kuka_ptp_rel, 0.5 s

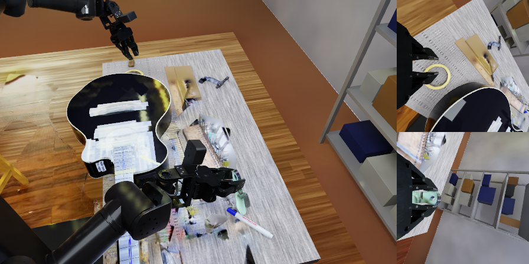R joints -20 -24 29 -98 -24 35 -15, 641 -151 159, 94 16 -31, 24 -95 21, 34. L joints -48 84 -75 -62 44 4 -58, 405 609 99, 35 -35 -87, -71 -71 0, 29. Camera 440 -581 855, 14 66 -74, 98 -21 0

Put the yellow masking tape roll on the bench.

R: PTP_REL {A1 2.71, A2 -1.45, A3 -0.81, A4 -3.71, A5 -0.54, A6 0.57, A7 -0.86}
R: GRIP(0.0)
L: PTP_REL {A1 -0.03, A2 -0.06, A3 0.02, A4 0.07, A5 -0.04, A6 -0.03, A7 -0.04}
L: GRIP(29.8)
